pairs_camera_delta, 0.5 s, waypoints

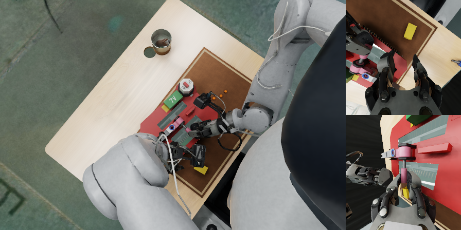R 66 63 1026, -81 24 53, 45 -33 83, 15. L 30 153 1002, 46 19 87, -11 98 -16, 42. Camera 1109, 0 -17 -98

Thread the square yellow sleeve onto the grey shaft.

R: position x=+0 y=+0 z=+0 rotation rx=+0.0 ry=-0.1 rz=+0.1 grip=-15 | L: position x=+41 y=+16 z=+15 rotation rx=-0.6 ry=+3.1 rz=+17.9 grip=-1
